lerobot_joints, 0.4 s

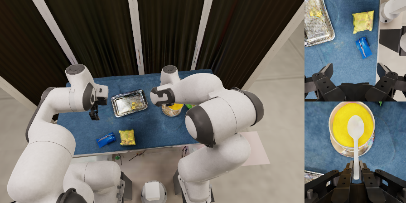R joints 9 -2 5 -147 0 145 34, 435 -144 140, 0 0 -100, -91 -41 0, 10. L joints 0 -41 -1 -154 1 113 45, 328 248 305, 0 3 -100, -100 3 0, 85. Camera -133 -20 1099, 53 -3 -85, -9 -100 -3
{"right_j1.pos": 8.9, "right_j2.pos": -2.1, "right_j3.pos": 4.9, "right_j4.pos": -146.9, "right_j5.pos": 0.3, "right_j6.pos": 144.8, "right_j7.pos": 34.0, "right_grip.pos": 12, "left_j1.pos": -0.3, "left_j2.pos": -40.9, "left_j3.pos": -1.1, "left_j4.pos": -154.2, "left_j5.pos": 1.1, "left_j6.pos": 113.1, "left_j7.pos": 45.1, "left_grip.pos": 100}

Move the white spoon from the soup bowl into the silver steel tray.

{"right_j1.pos": 10.8, "right_j2.pos": 0.6, "right_j3.pos": 6.9, "right_j4.pos": -142.5, "right_j5.pos": -0.4, "right_j6.pos": 143.2, "right_j7.pos": 38.5, "right_grip.pos": 1, "left_j1.pos": -0.3, "left_j2.pos": -40.9, "left_j3.pos": -1.1, "left_j4.pos": -154.2, "left_j5.pos": 1.1, "left_j6.pos": 113.1, "left_j7.pos": 45.1, "left_grip.pos": 100}
